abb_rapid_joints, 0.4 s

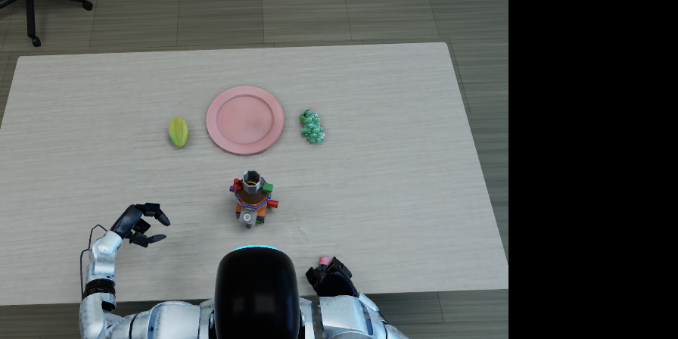R joints 10 -48 35 15 -95 22 -70, 132 -179 14, 38 14 -91, 26 93 25, 14, tips -51 72 118, -48 92 125, -62 41 42. L joints -6 58 0 18 -26 -17 -31, 227 229 140, -19 -86 -47, 98 -21 -2, 22, tips 6 73 131, 6 98 128, 45 43 58. Camera -10 0 1082, 38 0 -92, -4 -100 -1
T_ROB_R: MoveAbsJ [9.8,-47.7,34.7,14.8,-94.7,21.7,-69.6], vmax, fine, tool0;
T_ROB_R: g_MoveTo 13.5;
T_ROB_R: Set_thumb [-50.9,72.4,117.8];
T_ROB_R: Set_index [-47.6,91.7,124.9];
T_ROB_R: Set_middle [-62.2,40.8,41.9];
T_ROB_L: MoveAbsJ [-6.1,58.2,-0.2,17.9,-25.6,-16.8,-31.0], vmax, fine, tool0;
T_ROB_L: g_MoveTo 22.1;
T_ROB_L: Set_thumb [5.7,72.5,131.3];
T_ROB_L: Set_index [5.6,98.5,127.9];
T_ROB_L: Set_middle [45.5,42.9,58.3];

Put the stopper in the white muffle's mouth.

T_ROB_R: MoveAbsJ [11.1,-49.4,34.2,11.3,-94.5,21.2,-67.9], vmax, fine, tool0;
T_ROB_R: g_MoveTo 0.0;
T_ROB_R: Set_middle [-62.2,40.8,41.8];
T_ROB_L: g_MoveTo 27.7;
T_ROB_L: Set_thumb [5.6,73.2,131.1];
T_ROB_L: Set_index [5.5,98.1,127.8];
T_ROB_L: Set_middle [45.4,42.9,58.2];
